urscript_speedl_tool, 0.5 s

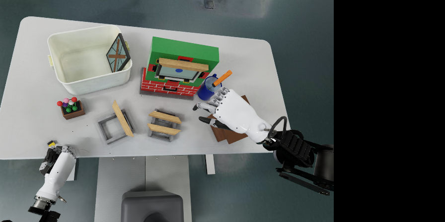R 184 484 160, -74 66 -7, -64 -68 36, 35, tips -65 119 176, -73 174 192, -67 123 143, -86 121 132, -107 126 124. L -229 734 81, -49 65 58, 77 0 64, 35, tips 31 111 191, 33 181 200, 40 128 150, 61 130 141, 82 136 135. Camera 748, 19 93 31, 98 -20 0

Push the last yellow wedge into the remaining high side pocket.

speedl(in_tool([0.000, 0.000, 0.000, 0.00, 0.00, 0.00]), a=5) # right
rq_move(146) # right
set_thumb([0.000, 0.000, 0.000]) # right
set_index([0.000, 0.000, 0.000]) # right
set_middle([0.000, 0.000, 0.000]) # right
set_ring([0.000, 0.000, 0.000]) # right
set_little([0.000, 0.000, 0.000]) # right
speedl(in_tool([-0.008, 0.001, 0.013, 0.00, 0.00, 0.00]), a=5) # left
rq_move(141) # left
set_thumb([0.000, 0.000, 0.000]) # left
set_index([0.000, 0.000, 0.000]) # left
set_middle([0.000, 0.000, 0.000]) # left
set_ring([0.000, 0.000, 0.000]) # left
set_little([0.000, 0.000, 0.000]) # left
